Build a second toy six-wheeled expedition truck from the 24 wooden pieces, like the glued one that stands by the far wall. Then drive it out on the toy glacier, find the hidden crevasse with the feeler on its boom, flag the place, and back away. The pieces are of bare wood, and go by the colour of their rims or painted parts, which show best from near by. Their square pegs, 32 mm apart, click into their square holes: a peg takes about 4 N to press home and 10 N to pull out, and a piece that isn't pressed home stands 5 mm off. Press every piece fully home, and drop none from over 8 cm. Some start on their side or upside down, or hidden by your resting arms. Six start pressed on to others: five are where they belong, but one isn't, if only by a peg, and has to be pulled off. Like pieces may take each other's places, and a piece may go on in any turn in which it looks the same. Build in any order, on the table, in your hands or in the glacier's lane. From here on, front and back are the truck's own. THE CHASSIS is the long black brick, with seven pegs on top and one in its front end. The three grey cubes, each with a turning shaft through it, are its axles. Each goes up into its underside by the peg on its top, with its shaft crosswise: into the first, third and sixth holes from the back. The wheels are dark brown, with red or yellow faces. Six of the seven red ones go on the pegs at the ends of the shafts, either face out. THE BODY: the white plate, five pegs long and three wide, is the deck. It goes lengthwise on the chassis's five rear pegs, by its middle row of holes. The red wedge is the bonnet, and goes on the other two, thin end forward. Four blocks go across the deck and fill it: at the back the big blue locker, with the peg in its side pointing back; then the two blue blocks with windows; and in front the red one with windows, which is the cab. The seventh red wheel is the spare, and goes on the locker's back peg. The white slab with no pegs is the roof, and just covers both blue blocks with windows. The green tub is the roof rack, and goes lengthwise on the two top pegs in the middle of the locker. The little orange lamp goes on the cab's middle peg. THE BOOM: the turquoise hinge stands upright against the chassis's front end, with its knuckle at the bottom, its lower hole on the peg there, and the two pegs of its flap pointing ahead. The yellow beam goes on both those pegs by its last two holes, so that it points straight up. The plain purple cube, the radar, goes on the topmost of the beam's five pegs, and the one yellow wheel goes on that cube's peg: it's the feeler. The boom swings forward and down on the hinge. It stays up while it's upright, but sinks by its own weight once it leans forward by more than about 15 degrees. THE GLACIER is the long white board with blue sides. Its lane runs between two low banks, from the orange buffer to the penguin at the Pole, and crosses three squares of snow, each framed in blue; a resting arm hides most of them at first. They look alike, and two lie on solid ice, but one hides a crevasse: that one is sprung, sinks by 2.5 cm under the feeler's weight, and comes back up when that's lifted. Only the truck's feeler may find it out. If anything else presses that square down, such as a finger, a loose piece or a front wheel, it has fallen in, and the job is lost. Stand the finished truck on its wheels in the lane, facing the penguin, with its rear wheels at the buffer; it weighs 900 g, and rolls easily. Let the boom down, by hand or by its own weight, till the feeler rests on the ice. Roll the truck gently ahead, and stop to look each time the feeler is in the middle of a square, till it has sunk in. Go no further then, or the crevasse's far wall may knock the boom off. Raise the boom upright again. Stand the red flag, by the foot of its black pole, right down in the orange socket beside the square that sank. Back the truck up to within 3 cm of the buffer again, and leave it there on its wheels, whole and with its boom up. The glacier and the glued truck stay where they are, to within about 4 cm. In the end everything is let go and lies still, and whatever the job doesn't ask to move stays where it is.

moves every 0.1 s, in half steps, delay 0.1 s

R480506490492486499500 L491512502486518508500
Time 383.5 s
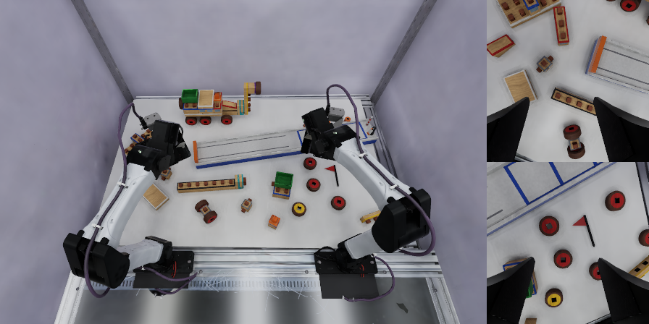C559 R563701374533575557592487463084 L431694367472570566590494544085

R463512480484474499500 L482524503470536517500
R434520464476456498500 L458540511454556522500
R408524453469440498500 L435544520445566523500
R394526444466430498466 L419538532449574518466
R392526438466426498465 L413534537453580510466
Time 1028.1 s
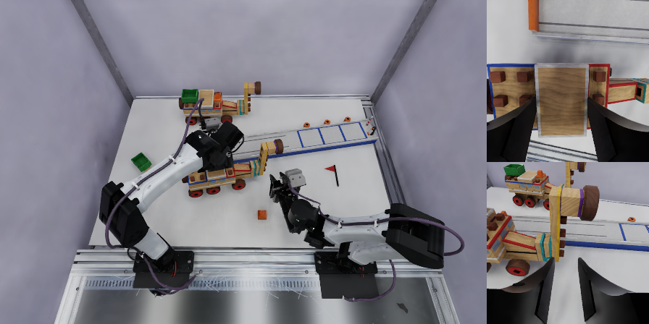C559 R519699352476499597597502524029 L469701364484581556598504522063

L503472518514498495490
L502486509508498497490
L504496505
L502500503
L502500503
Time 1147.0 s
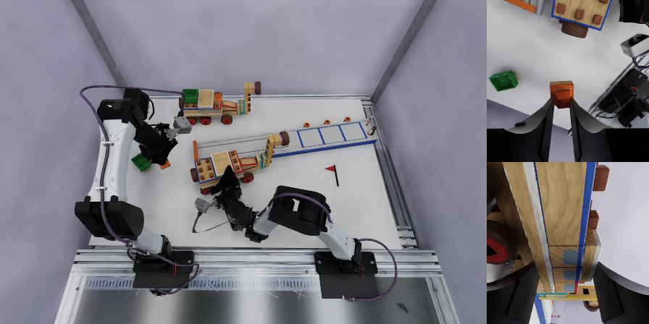C559 R478716363460500592499400500064 L431686357531594516550498414019

R498508487501490504490
R498506487500492503490
R498508487498492501490
R498510487498492501490
R498510487500492500490
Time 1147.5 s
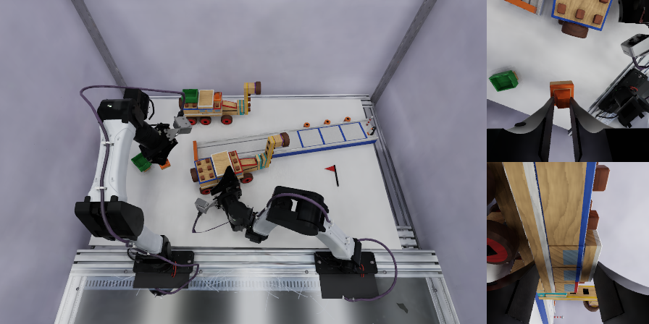C559 R478716363460499592501400499064 L431686357531594516550498414019

R499508488500492500490
R496504491
R497502492
R498502497
hold
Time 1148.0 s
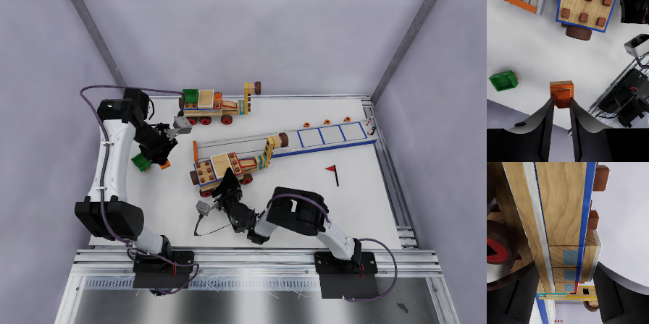C559 R477717361456499590501400499064 L431686357531594516550498414019

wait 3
L522492516503500498490
L544482532504500495490
L584478557503502490490
L620482575499504486490
L649508574491506484490
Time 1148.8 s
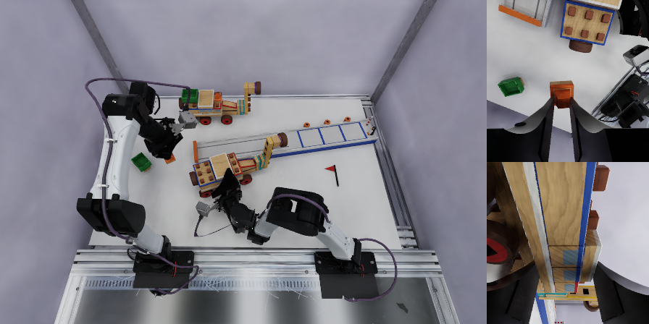C559 R477717361456499590501400499064 L438682361532593518548500412019

L663524566485508484490
L671544550484508485490
L671554540484506485490
L665564525486506485490
L660566518491506484490
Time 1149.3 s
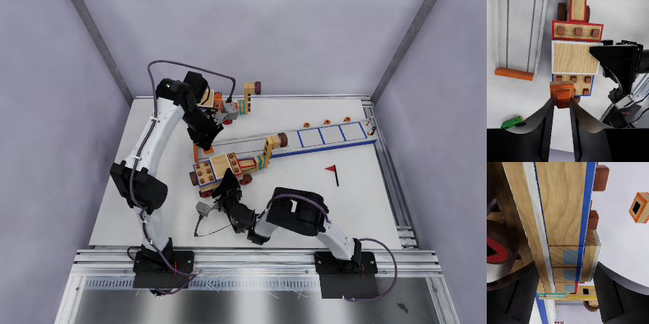C559 R477717361456499590501400499064 L468689371538592506538490408019

L623556511501506484490
L589544509508504484490
L542546499503500488490
L514544492500498493490
L506518495502498493490
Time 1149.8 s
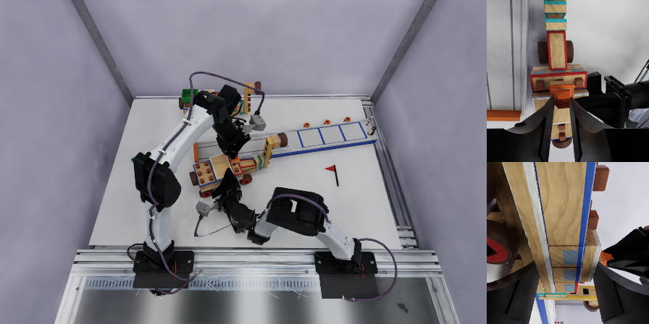C559 R477717361456499590501400499064 L486702370540592499532485406019

L507496500504498492490
L507492502504498492490
L506492501502498493490
L506492498502498493490
L506492498501498494490
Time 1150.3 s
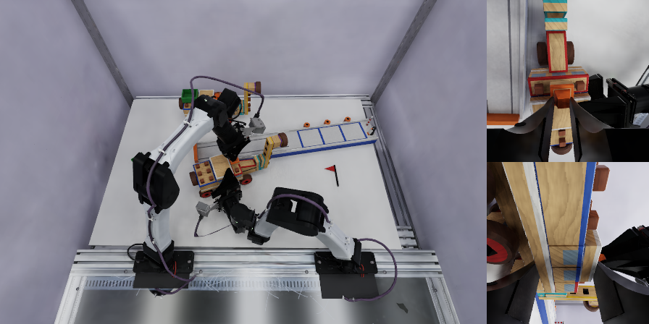C559 R477717361456499590501400499064 L486704370541591500532486406019

L503492498
L504492499
L503496500
hold
hold
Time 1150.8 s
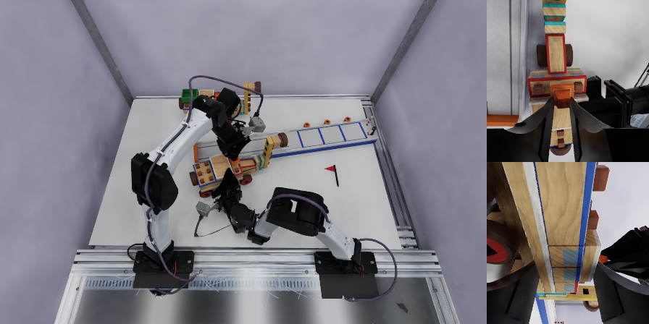C559 R477717361456499590501400499064 L487703369543590501532486406019

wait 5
L497506502
L494512505502500499490
L494512505
L496506505
L502494506
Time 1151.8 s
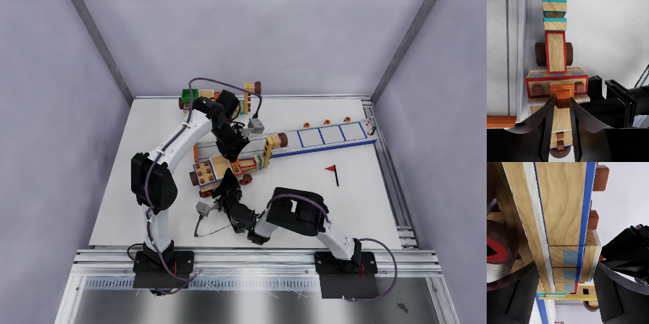C559 R477717361456499590501400499064 L486705369543590500533484407019

L504496505
L502496503
L501496502
L501496502
hold
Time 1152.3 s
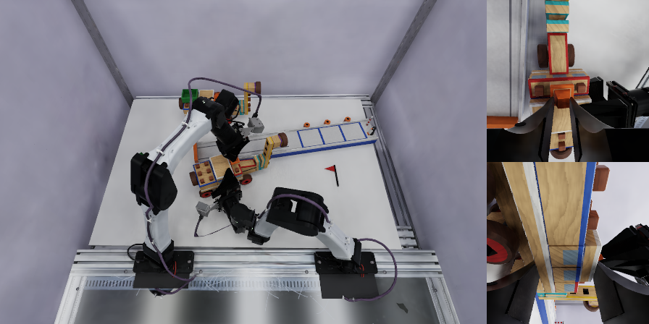C559 R477717361456499590501400499064 L486705370544590501533485407019

hold
hold
hold
L497502500498500501490
L494506499498502504490
L494506499
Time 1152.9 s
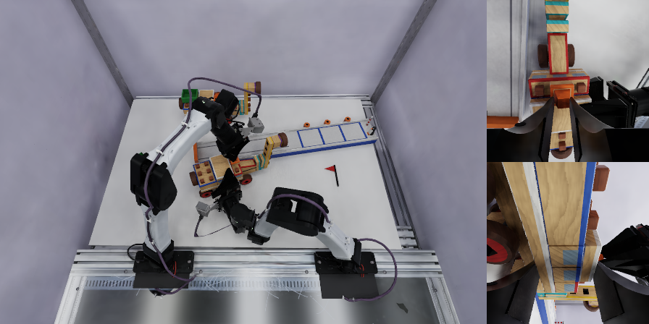C559 R477717361456499590501400499064 L486705370544590501533486407019

L494506499
L493506498
L493506498
L493506498
L494506499
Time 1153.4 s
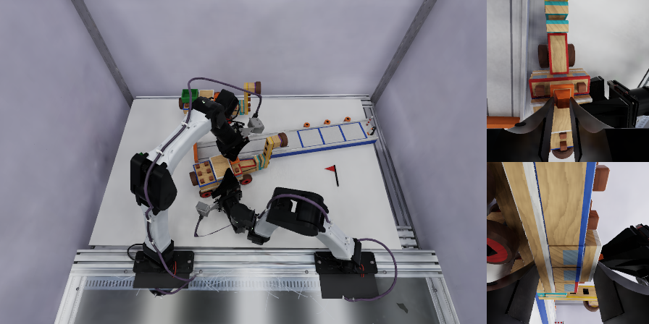C559 R477717361456499590501400499064 L486705370544590501532486406019

L494506499
L496504501
L498504501
L498504501
L498504501
L498504501
L498504501
L498504501
L498504501
L498504501
hold
